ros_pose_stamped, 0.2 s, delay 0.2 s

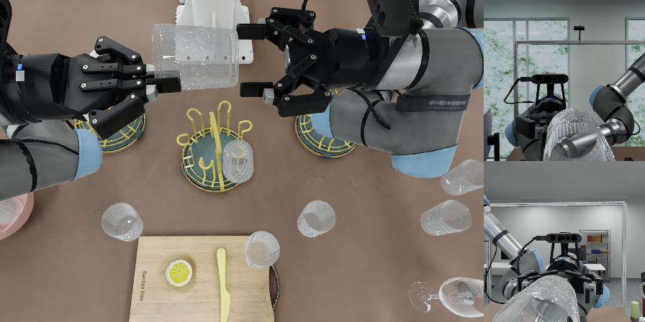R 595 -65 514, -6 100 0, 100 6 0, 8. L 565 16 518, -1 -100 0, -100 1 0, 88. Camera 834 -16 815, -40 9 -91, 7 100 7
right_pose: {position: {x: 0.5948, y: -0.0651, z: 0.5143}, orientation: {x: -0.486, y: -0.513, z: -0.486, w: 0.515}}
right_gripper: {position: 0.0080}
left_pose: {position: {x: 0.5648, y: 0.0165, z: 0.5177}, orientation: {x: 0.497, y: -0.504, z: 0.495, w: 0.503}}
left_gripper: {position: 0.0876}

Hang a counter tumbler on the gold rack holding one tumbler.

right_pose: {position: {x: 0.5952, y: -0.0658, z: 0.5138}, orientation: {x: -0.486, y: -0.513, z: -0.486, w: 0.515}}
right_gripper: {position: 0.0000}
left_pose: {position: {x: 0.5640, y: 0.0019, z: 0.5174}, orientation: {x: 0.498, y: -0.503, z: 0.495, w: 0.503}}
left_gripper: {position: 0.0457}
